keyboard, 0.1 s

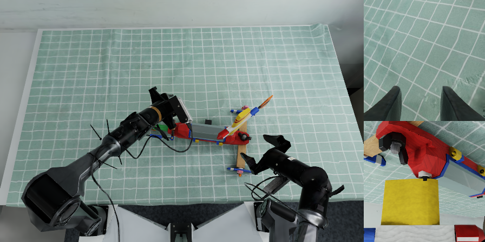R 238 762 199, -41 70 59, -80 3 -59, 93. L -30 760 360, 39 67 64, 46 46 -76, 29. Camera 928, 0 93 36, 100 0 0

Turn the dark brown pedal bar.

R> r1 w1 L> a4 f5 s9 k4 q2 l1 x1
